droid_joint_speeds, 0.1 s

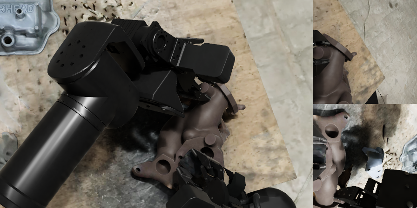R joints 12 -26 68 -131 0 66 -34, 208 22 93, 68 26 -68, 67 -59 45, 32. L joints -11 23 -39 -93 -23 8 -73, 348 -6 91, -14 -66 -74, -93 34 -12, 23. Camera 151 180 851, 21 -13 -97, -3 -99 12

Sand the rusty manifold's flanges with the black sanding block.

[-0.01, 0.09, 0.03, 0.11, 0.02, -0.02, -0.02, 1.00, 0.00, 0.00, 0.00, 0.00, 0.00, 0.00, 0.00, 1.00]
